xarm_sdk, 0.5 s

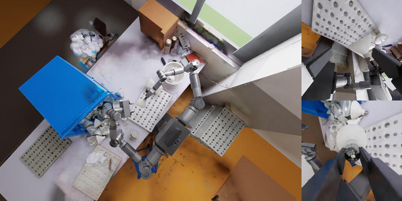R 431 -118 321, 9 74 -67, -1 -67 -74, 22. L 461 46 374, -27 -43 -86, 75 -66 9, 70. Camera 288 -30 1511, 7 -8 -99, -76 -65 0
right.set_servo_cartesian([431.3, -117.8, 321.0, -132.0, -3.3, -4.2])
right.set_gripper_position(235)
left.set_servo_cartesian([461.0, 46.4, 373.6, 174.0, 29.8, 45.9])
left.set_gripper_position(747)

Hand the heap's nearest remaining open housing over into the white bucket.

right.set_servo_cartesian([415.7, -252.9, 326.7, -143.3, -2.6, -2.8])
right.set_gripper_position(0)
left.set_servo_cartesian([454.2, 56.5, 369.0, 163.8, 20.3, 14.4])
left.set_gripper_position(736)
